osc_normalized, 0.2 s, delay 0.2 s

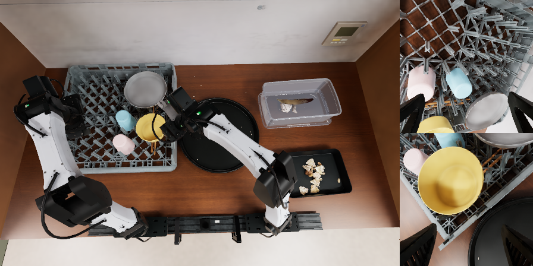R 346 120 188, 21 49 -85, 74 -65 -18, 77. L 368 429 232, 36 9 -93, 90 25 37, 92. Camera 34 29 919, 36 -1 -93, -3 -100 0

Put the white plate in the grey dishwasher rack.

[-0.003, -0.003, -0.008, -0.002, 0.002, 0.009, -1.00, 0.000, 0.000, 0.000, 0.000, 0.000, 0.000, -0.99]
